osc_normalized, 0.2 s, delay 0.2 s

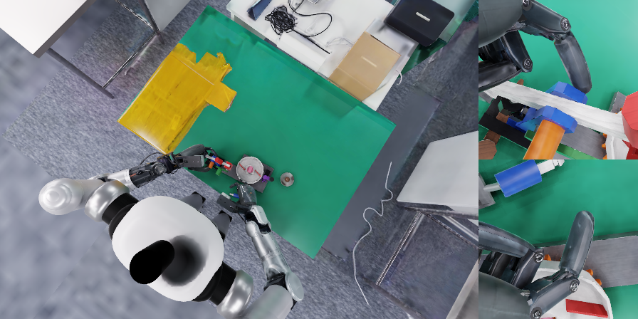R 259 -48 67, -31 54 -78, 93 35 -13, 39, tips 81 127 65, 55 135 145, 33 96 74, 11 104 76, -12 113 68. L 317 96 145, 14 -86 -49, -99 -7 -15, 54, tips 53 -120 101, 1 -150 153, -10 -96 73, -31 -98 75, -50 -97 68. Camera 291 -68 1117, 11 7 -99, 59 -80 1

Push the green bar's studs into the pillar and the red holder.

[-0.009, -0.019, -0.017, -0.038, -0.073, 0.056, 0.14, 0.000, 0.000, 0.000, 0.000, 0.000, 0.000, 0.000, 0.000, 0.000, 0.000, 0.000, 0.000, 0.000, 0.000, 0.000, 0.000, 0.000, 0.000, 0.000, 0.000, 0.000, 0.07, 0.000, 0.000, 0.000, 0.000, 0.000, 0.000, 0.000, 0.000, 0.000, 0.000, 0.000, 0.000, 0.000, 0.000, 0.000]
